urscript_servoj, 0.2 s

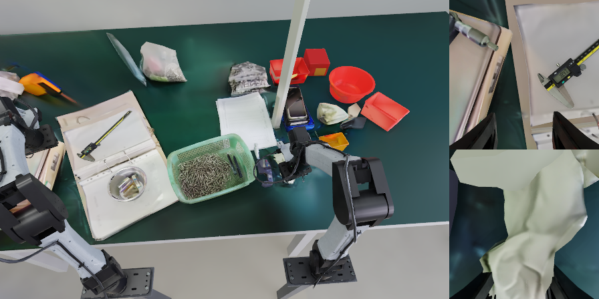R joints 5 97 55 -34 -3 -12, 329 -275 18, 22 7 -97, 29 -96 0, 38. L joints 32 106 102 -57 5 10, 399 535 203, 47 17 -87, 34 -94 -1, 45. Camera -134 -27 882, 57 -2 -82, -6 -100 -2
servoj([0.0807, 1.7003, 0.9561, -0.5948, -0.0504, -0.2077]) # right
rq_move(155) # right
servoj([0.5528, 1.8471, 1.7853, -0.9996, 0.0957, 0.1788]) # left
rq_move(137) # left

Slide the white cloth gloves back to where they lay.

servoj([0.0472, 1.7339, 1.0120, -0.6131, -0.0724, -0.3277]) # right
rq_move(156) # right
rq_move(136) # left
